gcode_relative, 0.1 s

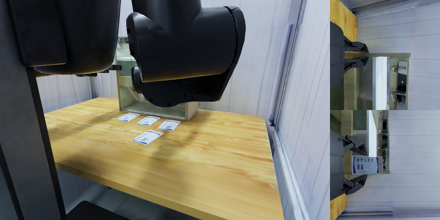R 370 -172 293, 99 3 9, 4 -100 -1, 73. L 434 179 238, 99 -1 -12, -2 -100 0, 13. Camera -373 -448 329, 87 39 -31, 41 -91 0

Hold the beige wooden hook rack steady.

T1 G91 G1 X0.1 Y-0.1 Z-0.8 A0.0 B0.0 C0.0 S32.9
T2 G91 G1 X0.0 Y0.0 Z0.0 A0.0 B0.0 C0.0 S0.0
